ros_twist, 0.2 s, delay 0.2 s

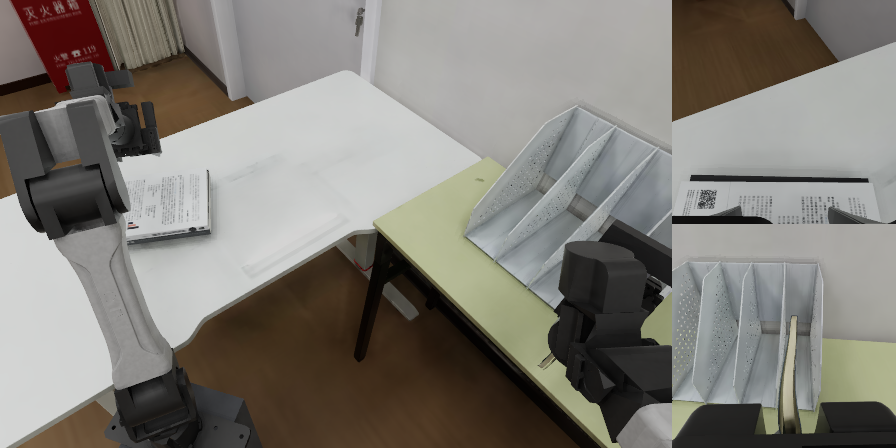R 268 -270 216, 80 -47 -38, -51 -86 0, 8. L 449 575 125, 66 32 -68, 46 -88 4, 74. Camera -119 -4 716, 64 17 -75, 27 -96 2

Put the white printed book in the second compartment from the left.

right_twist: {linear: {x: -0.004, y: -0.010, z: -0.002}, angular: {x: -0.02, y: 0.00, z: -0.01}}
right_gripper: {position: 0.000}
left_twist: {linear: {x: 0.005, y: 0.015, z: -0.017}, angular: {x: 0.02, y: 0.02, z: -0.01}}
left_gripper: {position: 0.074}
